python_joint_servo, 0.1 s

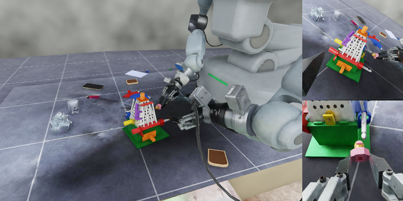R joints -73 59 -26 93 32 -2 33, 326 -52 89, 74 25 -63, 31 -95 -2, 28. L joints 15 -20 74 -71 -90 -27 60, 395 264 273, 37 -89 -27, -79 -45 41, 101. Camera 642 747 584, -28 -83 -48, -95 31 0
right.servo_j([-1.276, 1.026, -0.462, 1.622, 0.560, -0.027, 0.568])
right.gripper.move(0.028)
left.servo_j([0.262, -0.357, 1.296, -1.243, -1.567, -0.471, 1.039])
left.gripper.move(0.101)

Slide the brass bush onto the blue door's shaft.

right.servo_j([-1.297, 1.071, -0.447, 1.613, 0.550, -0.019, 0.642])
right.gripper.move(0.000)
